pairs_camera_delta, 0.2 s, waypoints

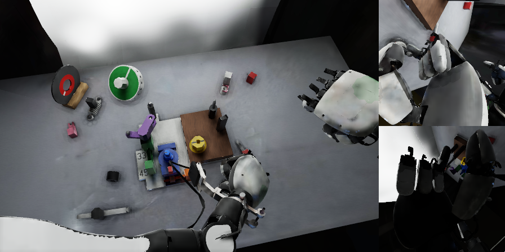R 271 -19 507, -31 35 89, 67 74 -6, 35, tips 43 104 69, 46 44 74, 27 74 4, 40 74 -9, 51 73 -27. L 97 148 616, 13 52 85, 69 -66 30, 6, tips 36 -88 66, 34 -54 67, 12 -75 5, 24 -77 -10, 38 -77 -26. Camera 640, 0 -43 -90

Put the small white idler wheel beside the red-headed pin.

R: position x=+0 y=+0 z=+0 grip=+5 thumb thumb_x=+0 thumb_y=-1 thumb_z=+0 index index_x=+0 index_y=+0 index_z=+0 | L: position x=+0 y=+0 z=+1 grip=+18 thumb thumb_x=+0 thumb_y=-3 thumb_z=+1 index index_x=+0 index_y=+2 index_z=+1
